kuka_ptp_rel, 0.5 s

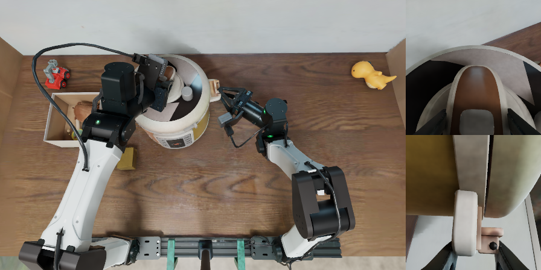R joints 10 113 58 52 -43 -91, 483 -54 205, 61 79 -5, 4 3 100, 30. L joints -12 96 89 -28 13 8, 474 115 294, 74 -38 -56, -45 -89 1, 43. Camera 156 0 858, 27 1 -96, 0 -100 -1

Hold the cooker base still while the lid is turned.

R: PTP_REL {A1 0.00, A2 0.04, A3 0.00, A4 0.05, A5 0.00, A6 0.00}
R: GRIP(0.0)
L: PTP_REL {A1 -3.38, A2 0.06, A3 -0.18, A4 0.03, A5 -8.81, A6 -5.67}
L: GRIP(0.0)
